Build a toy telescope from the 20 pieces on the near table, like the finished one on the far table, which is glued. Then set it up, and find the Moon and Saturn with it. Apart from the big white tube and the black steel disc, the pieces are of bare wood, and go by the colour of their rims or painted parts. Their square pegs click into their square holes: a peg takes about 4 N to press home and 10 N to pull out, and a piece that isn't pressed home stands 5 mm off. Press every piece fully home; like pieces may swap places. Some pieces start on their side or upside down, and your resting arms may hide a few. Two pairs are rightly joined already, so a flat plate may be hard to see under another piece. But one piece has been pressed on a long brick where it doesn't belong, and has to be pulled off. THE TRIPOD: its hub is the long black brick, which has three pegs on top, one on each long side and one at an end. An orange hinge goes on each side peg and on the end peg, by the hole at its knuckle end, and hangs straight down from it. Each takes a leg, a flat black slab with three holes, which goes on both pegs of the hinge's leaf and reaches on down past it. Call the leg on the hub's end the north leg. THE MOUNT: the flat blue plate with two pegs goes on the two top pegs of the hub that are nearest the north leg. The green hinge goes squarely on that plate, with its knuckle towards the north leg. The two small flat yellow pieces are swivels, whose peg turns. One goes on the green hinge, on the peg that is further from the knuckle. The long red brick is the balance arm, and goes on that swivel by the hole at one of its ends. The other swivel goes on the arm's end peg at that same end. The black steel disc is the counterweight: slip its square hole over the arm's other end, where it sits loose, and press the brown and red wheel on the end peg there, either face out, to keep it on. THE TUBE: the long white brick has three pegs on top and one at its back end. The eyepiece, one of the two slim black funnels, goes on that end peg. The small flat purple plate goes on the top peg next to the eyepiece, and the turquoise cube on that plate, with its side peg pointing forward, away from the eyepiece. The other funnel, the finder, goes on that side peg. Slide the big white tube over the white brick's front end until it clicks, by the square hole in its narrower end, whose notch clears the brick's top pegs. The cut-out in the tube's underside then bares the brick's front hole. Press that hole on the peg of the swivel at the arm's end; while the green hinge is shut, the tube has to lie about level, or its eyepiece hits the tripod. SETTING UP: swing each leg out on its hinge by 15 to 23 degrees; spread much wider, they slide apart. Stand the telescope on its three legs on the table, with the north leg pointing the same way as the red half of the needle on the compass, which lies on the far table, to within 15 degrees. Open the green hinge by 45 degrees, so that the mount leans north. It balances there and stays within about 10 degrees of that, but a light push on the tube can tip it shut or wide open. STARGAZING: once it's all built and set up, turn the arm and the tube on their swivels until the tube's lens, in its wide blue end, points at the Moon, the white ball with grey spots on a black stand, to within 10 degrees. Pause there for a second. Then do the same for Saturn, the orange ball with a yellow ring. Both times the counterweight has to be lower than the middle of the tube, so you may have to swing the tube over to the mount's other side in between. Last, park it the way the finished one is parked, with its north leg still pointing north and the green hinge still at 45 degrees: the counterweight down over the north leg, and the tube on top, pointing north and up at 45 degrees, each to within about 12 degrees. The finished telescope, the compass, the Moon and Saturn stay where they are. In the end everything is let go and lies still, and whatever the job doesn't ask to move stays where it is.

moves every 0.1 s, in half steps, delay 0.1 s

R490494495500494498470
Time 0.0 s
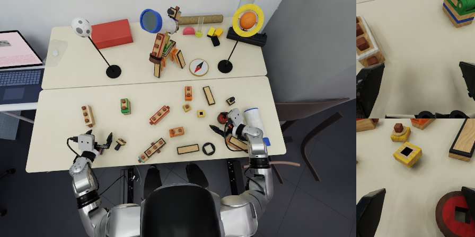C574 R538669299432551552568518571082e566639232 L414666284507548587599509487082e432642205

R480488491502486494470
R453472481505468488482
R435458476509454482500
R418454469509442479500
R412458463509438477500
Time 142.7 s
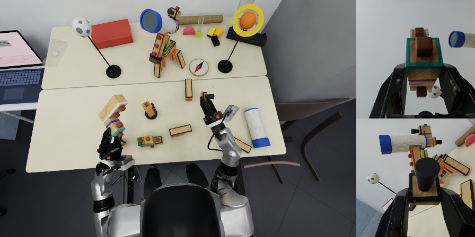C574 R518631309457486589552577537031e539654230 L453611278533441574540579545031e440647202

R434430388522448529490 L641518514533522554490
R446440399518454527490 L631524518529520550490
R453448409515462523490 L621526517526518542490
R464464434509472519490 L599526516518516533490
R469476448505480514490 L585524513514514527490
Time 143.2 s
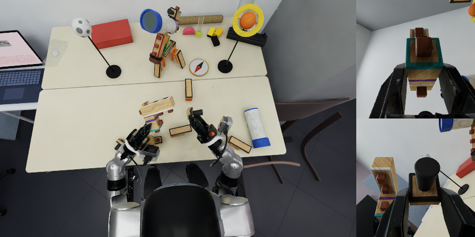C574 R505618289435465568522576561031e539655223 L480613282563443553518577562031e444652217

R478490467503486510490 L562518508509512519490
R483496477502492506490 L544514505507508510490
R493500490 L524508499504506504490
R498502494 L514502497
R502504496 L508498496
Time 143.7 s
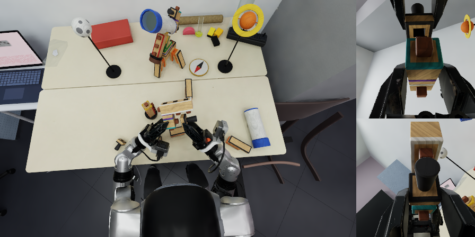C574 R501615283432459561514575565031e537655221 L490616284572449546511574566031e446653223

R502504498 L506496496
R504506498 L506496496
R504506498 L504496496
R504504498 L504496496
L502496498
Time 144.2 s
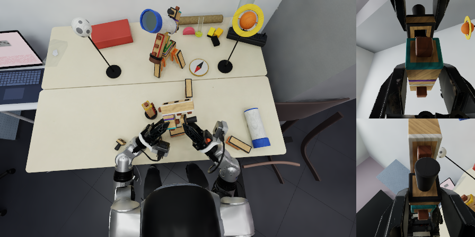C574 R501616283432460562514575564031e537655220 L490616284573449545512574566031e446653223

L500496498
hold
hold
hold
hold
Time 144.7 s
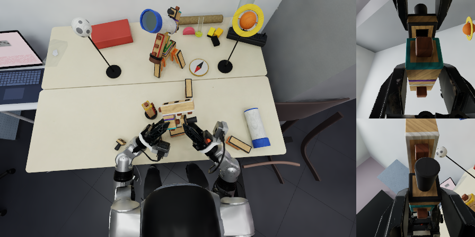C574 R501616283432460561514575564031e537655220 L490616284573448545513574566031e447653224

R494498502
R490496501502500500490
R488500499
R492502500e502500496 Le500500500
R492502498
R494502504
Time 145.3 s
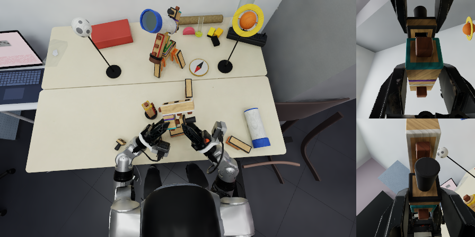C574 R500616283432459561513575565031e536655220 L490616284573448545513574566031e447653224

R492498508
R494498504
R494498496
R494502496
R494502500
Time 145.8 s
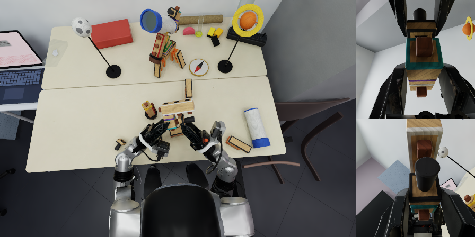C574 R499615283433459561513575565031e536655220 L490616284573448545513574566031e447653224

R494502502
R496502502
R496500502
hold
hold
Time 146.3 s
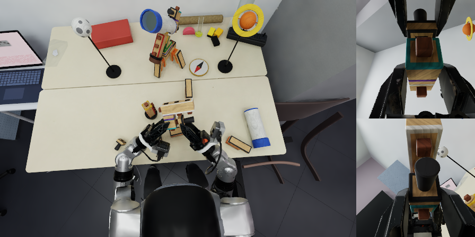C574 R499616283432459561513575565031e536655220 L490616284573448544513574566031e447653224

hold
hold
hold
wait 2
Re506500498 Le500500500
R486506493500496498490 L508500494500504502490
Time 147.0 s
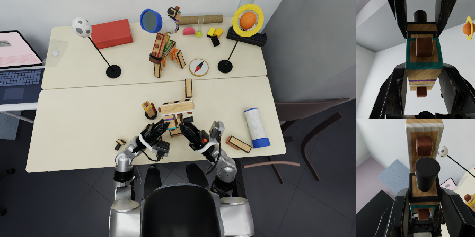C574 R498616283432459561514575565031e536655220 L490616284573448545513574566031e447653224

R486506493e508500492 L508500494e500500500
R479510489498494498490 L513500491500506502490
R471512482498490496490 L517500487500510502490
R469514482498490496490 L519500485502510502490
R475512485500492494490 L517500487502510500490
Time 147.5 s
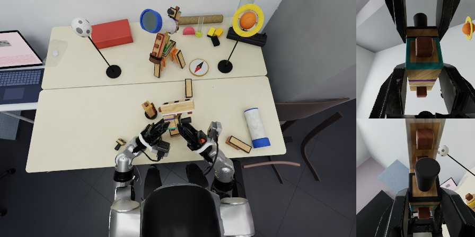C574 R496616283433459561513575565031e536655219 L490616284573448545512574566031e446653224

R477512485498490494490 L517500487502510500490
R485510487498492494490 L515502491500508502490
R490508491498494496490 L510502493500506502490
R494506496498496498490 L508502494500504502490
R498504498498498498490 L506502498500502500490
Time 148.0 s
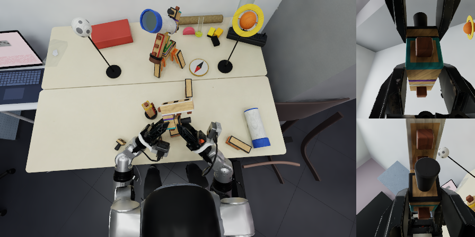C574 R496616283434458562514574565031e536655219 L490615284572448545513574566031e446653224

R502502500498500500490 L502502500
R506500502500502500490 L502502502498500500490
R506500502 L502502500
hold
hold
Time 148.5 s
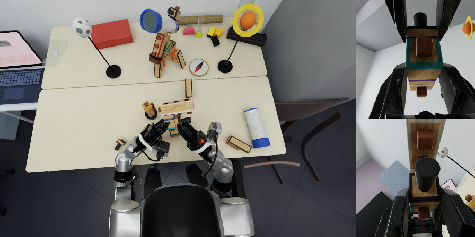C574 R496616283433459562514575565031e535655219 L490616284572448545513574566031e447653223

hold
hold
L502500498500502500517
L500500498500502500517
L500500500500500500512
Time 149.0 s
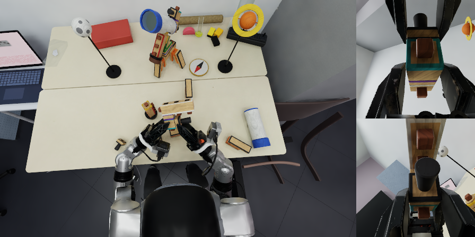C574 R496616283433459562514575565031e535655219 L491616284573448545513575565040e447653223

hold
hold
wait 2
L490508495
L479516489
L471520484
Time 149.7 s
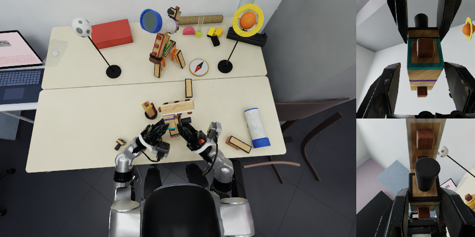C574 R496616283433459562514575565031e535655219 L490616283572448545513575565046e446653223

L471522482
L475518489
L480516493
R506506504500502494490 L488510497
R513514511501504488490 L492508500
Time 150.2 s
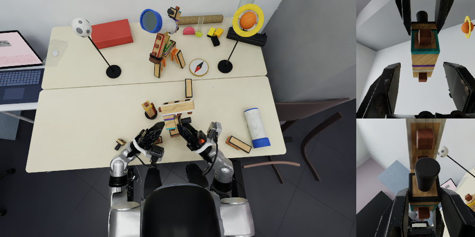C574 R496616283433459562514575565031e537655219 L485619280572447544514574566046e444652218

R536538528502506470490 L496506502
R556560543503510456490 L496506502
R577580559503514442490 L498506502
R588590569504518436490 L498506502
R594596574504520430490 L498506502
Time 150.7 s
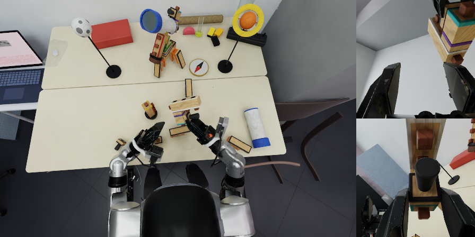C574 R506627290427478564538565566031e547653223 L484620280572447544513574566046e443652218

R598596574506520430490 L498504500
R596590570506520432490
R592584567508520436490
R583576561505518440490
R579570557507516444490
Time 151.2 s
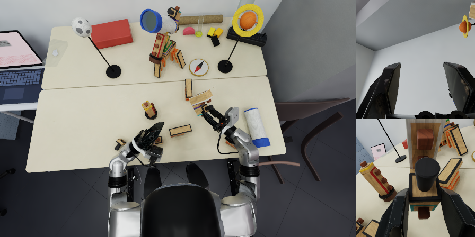C574 R524647304431511572570536562031e559647228 L484620280573448545513575565046e443652218

R571562548507514450490
R566556544507512454490
R556548537504510462490
R548542533504510466490
R539536524505508476490
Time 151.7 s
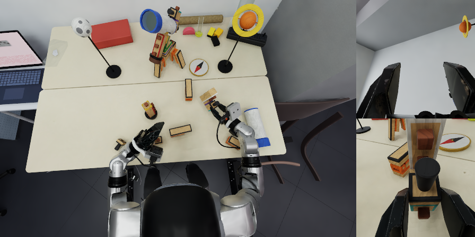C574 R535660312443529577581510557031e561644233 L484620280573448545513575565046e443652218

R533530518505506482490
R525518513505504488490
R517508511504504492490
R514500509504504494490
R514498507502504496490
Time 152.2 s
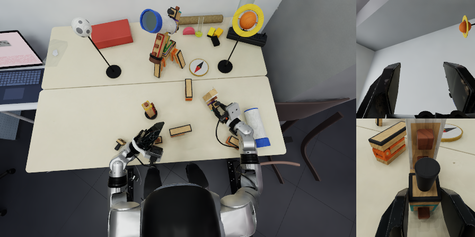C574 R539666315446532578583502556031e560644235 L484620280573448545513575565046e443652218

R514498505
R514498505
R514498505500504496490
R514498505500504496490
R514498505
R512498505
R508498502
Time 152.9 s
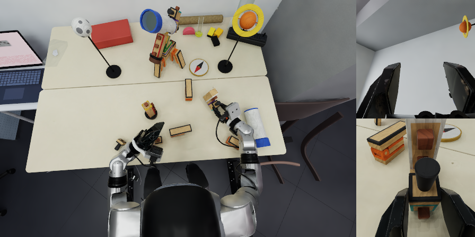C574 R539666315447533578583501556031e560644235 L484620280573448545513575565046e443652218

R504498502
hold
hold
hold
R500498500502500500518
R500498500502500500518
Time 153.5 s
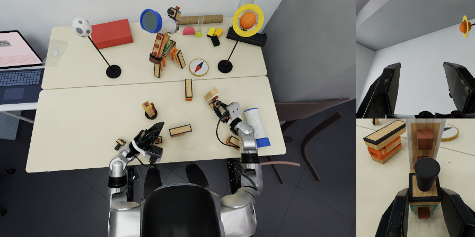C574 R540666315448533579584500555033e560644235 L484620280573448545513575565046e443652218

R498498500502500500513
hold
hold
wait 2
R500502498 L494490508498496500505
R500500496 L485480515496490500505
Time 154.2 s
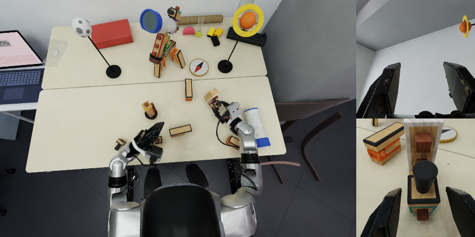C574 R540666315448533579584500555048e560644235 L484620280573448545512575565047e443652218

R502498496 L464454534490478495500
R502496496 L447432549486468493500
R506494496 L426418564480458491500
R506492494 L412418569475452489500
R506490492 L394428570467448484500
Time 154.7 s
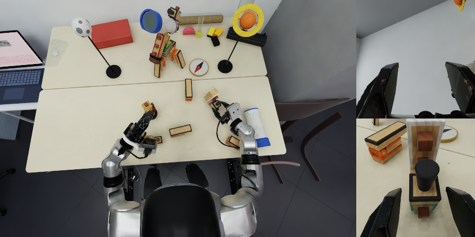C574 R540665315448533579584499555048e561644234 L475610290561453564500581559051e441650222

R506486492 L382436567463446482500
R506484492 L374454559457446477500
R508482492 L371468553455446475500
R508480492 L373490541452450471500
R508478492 L376502531450452471500
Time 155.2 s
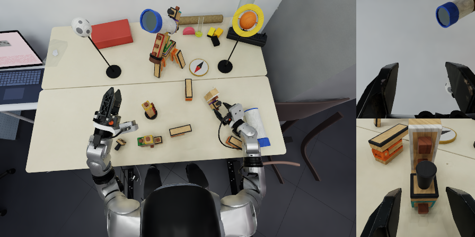C574 R541663313448533579583499555048e562643232 L451598303525472593492595531051e436645231

R506476492 L383524517448456467500
R508476492 L387536507448458465500
R506476494 L398556494446460463500
R506476496 L409562485446462461500
R504476498 L425574474446466459500
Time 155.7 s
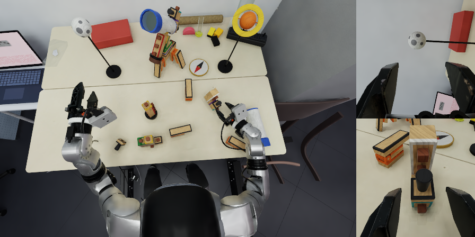C574 R542658311448533579583499555048e564642231 L429605305493509599511599492051e432639235

R504476500 L434580466448468457500e473476482
R502480502 L450588457448472457500e470478470
R500480504 L465596452447474453500
R498480506 L489600447449480449500
R498480508 L495600442449480449500
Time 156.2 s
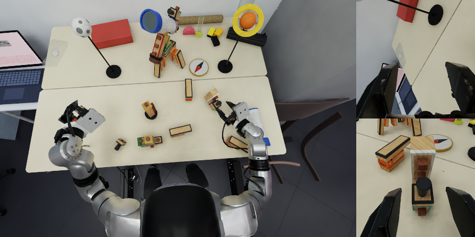C574 R542655311448533579583499555048e565640231 L418623296483551584544580460051e427635231

R497484510 L510600436451482449500
R497488510 L522596435453484447500
R497490510 L540594434455488445500
R498494508 L544590432455488445500
R498496506 L548584437459490450500
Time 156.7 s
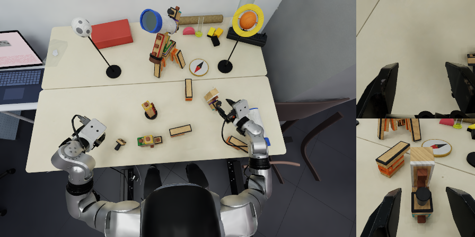C574 R541652313448533579584499555048e565640233 L422646281501582557573538443051e423632221

R498498506 L545578445465490454500
R498498506 L536566462474494466500
R500500506 L527560476481494475500
L511544489489494487500e501502490
R500500504 L504534496494496494500e496494492
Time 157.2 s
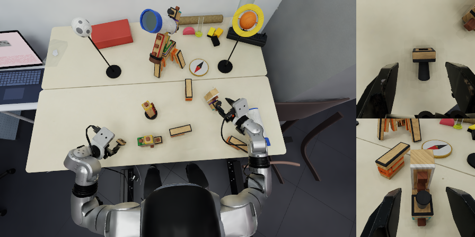C574 R541652314448533579584499555048e565640234 L432662272524589538581503441051e424635217

R498498504 L498516500
R498496504 L498506502
R500498502 L494500502
L492500502
L490500501
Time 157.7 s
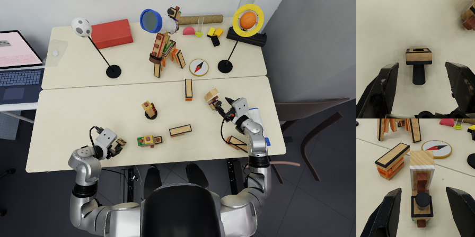C574 R541652314448533579584499555048e565640234 L433665271527589536581500441051e424634215

L490498501
L492498502
L494498502
L496498502
hold
hold
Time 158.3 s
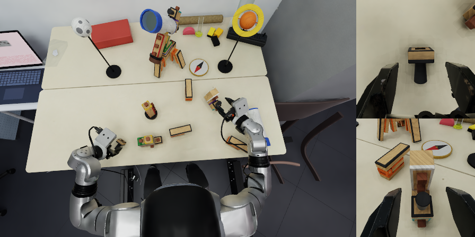C574 R541652314448533579584500555048e564640235 L432665271526589536581500442051e424634215

hold
R485508523502500502500 L504518504
R467518548 L507536510
R463528556 L509544511
R469534546 L508542508
R478530535 L506532506e504504500
R480522527 L506526506e502502502
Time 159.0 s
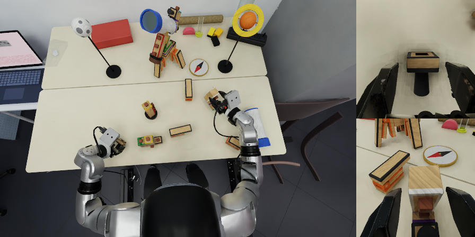C574 R534655323447531579584501555048e560640243 L433672273525589537582500443051e426637216

R487516517 L508518504
R491510510 L508514502
R494506506500498496492 L508508500500502498488
R494502502500498498492 L508504500500502498488
R494500502502498498495 L508502500500502500493
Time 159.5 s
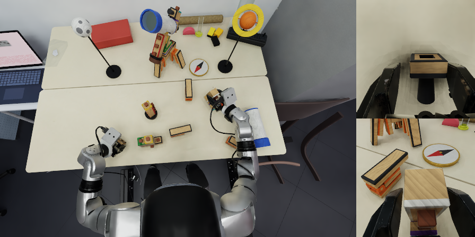C574 R533657327448532579584501554043e557640246 L433674274525590537582501443043e426638216

R494498500 L506502500
R494498500 L506502500
R496500500 L504500500
R498500500500498500480 L504500500500502500480
R498500500500500500480 L502500500500500500480
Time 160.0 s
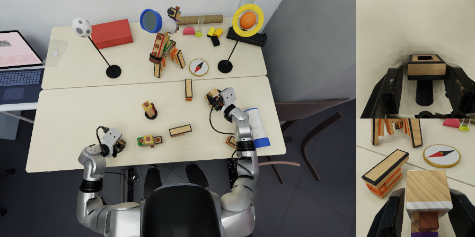C574 R532657327448532579584500555036e557640246 L434675274525590536582501442036e427638216

R500500500500500500489 L502500500500500500488
R500500500500500500490 L500500500500500500489
R500500500500500500490 L500500500500500500489
R500500500500500500490
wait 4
Re522480501
Re534466504
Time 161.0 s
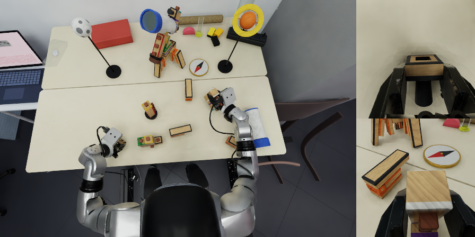C574 R532657327448532579584499555032e557640246 L434675274525590536582501442031e427638216

hold
R492502500
hold
R510502501
R510502501
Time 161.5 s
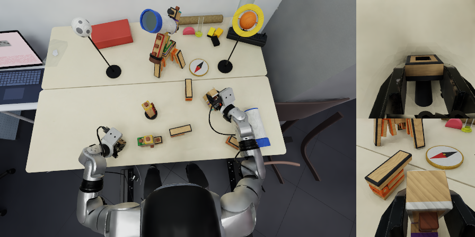C574 R531657327447531579583500556032e560637246 L434675274525590536582501442031e427638216

R506500500
hold
hold
hold
hold
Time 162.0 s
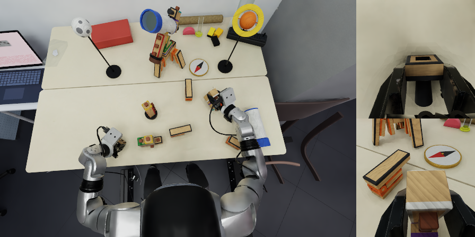C574 R532657327448531579583500555032e561636246 L434675274525590536582501442031e426638216

R500496500 L502484500
R498490498 L502470502502502498490
R492478494502500502490 L514434509508506498490
R485466489506498506490 L523406517512510497490
R473452480509496511490 L544386529524520495490
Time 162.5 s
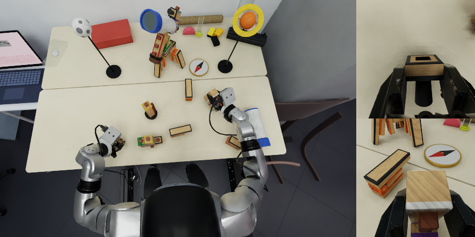C574 R532656326448532579584500555032e562636246 L435668275526589538580502440031e425635218

R465444474513496513490 L560386534531526492490
R452434461515494519490 L576394540539534488490e492478534
R443428455517494523490 L582398545545536487490e498484538
R435422448518494527490 L587416547549538485490
R431420446518492529490 L591426551555538483490
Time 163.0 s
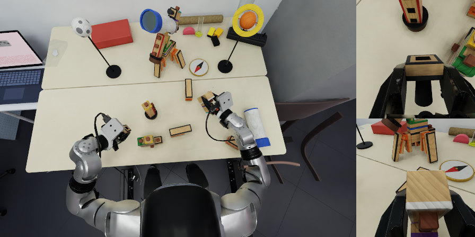C574 R523646318443520579582505558032e563638241 L449644284542574553566515426031e423631225

R431422444514492531490 L589450551557536481490
R431422442512492531490 L587466549557536483490
R437430444508492529490 L577486547553530483490
R443438449506492526490 L566500544551524485490
R451448455503492522490 L560512538545522487490
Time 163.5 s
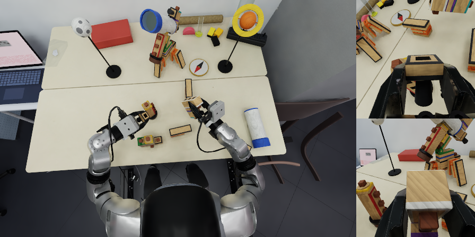C574 R508631307436501577576517563032e561642237 L469636295567541563550537422031e432641231

R454454457501492520490 L556518533541520486490
R460462464501494516490 L551520527537518488490
R464464468501494514490 L547522521533516488490
R468470472501494512490 L547510511527514492490
R468472472499492512490 L552500505520512493490
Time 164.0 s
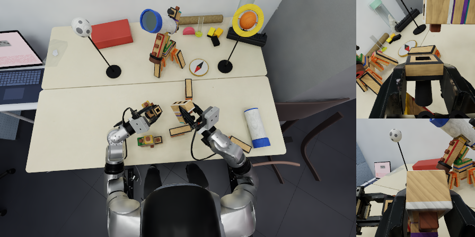C574 R500622300434493575572525565032e557644238 L479640302577515562547553429031e441648231

R473478476499494510490 L544486499514508495490
R479484481500494508490 L534482496510506497490
R489492487 L520486495506504498490
R492494492 L514488495
R494496496 L510492497
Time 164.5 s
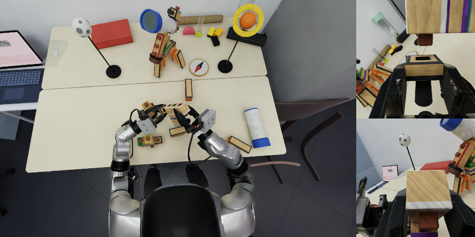C574 R496619297433490573569528567032e555645240 L484639302579509560546557432031e444650232

R496496496 L510492497
R496496496 L510494497
R496496496 L510494497
R496498496 L508494498
L504496500
